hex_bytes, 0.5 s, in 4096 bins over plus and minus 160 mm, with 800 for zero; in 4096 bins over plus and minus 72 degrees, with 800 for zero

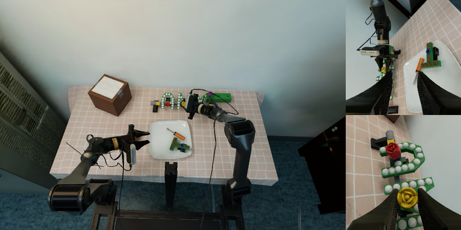R 84 914 667, -65 47 60, 20 -65 73, 26. L -105 811 397, 87 32 37, -1 77 -64, 34. Camera 1019, 2 84 54, 100 -2 0

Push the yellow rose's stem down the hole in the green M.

76D7FC86480781680EC2F800800800800800800A6F
